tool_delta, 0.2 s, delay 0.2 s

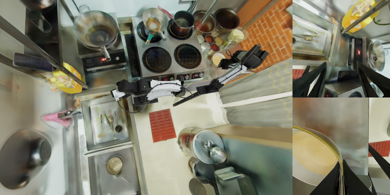R 864 978 588, 1 98 21, -3 21 -98, 7. L -124 754 237, -67 70 23, -32 -56 77, 74. Camera 1288, 9 97 23, 100 -9 0

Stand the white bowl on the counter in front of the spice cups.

R500500500500500500493 L455534498486483514501
